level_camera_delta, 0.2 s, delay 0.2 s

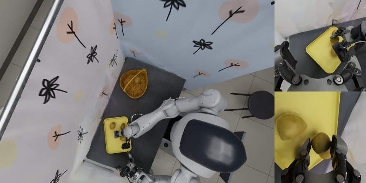R -164 1313 -225, -57 78 -25, -80 -60 -3, 49. L -115 1162 -367, -75 29 59, 62 1 78, 121. Camera 1371, 0 99 11, 100 0 0

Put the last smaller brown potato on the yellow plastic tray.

R500514502503497500493
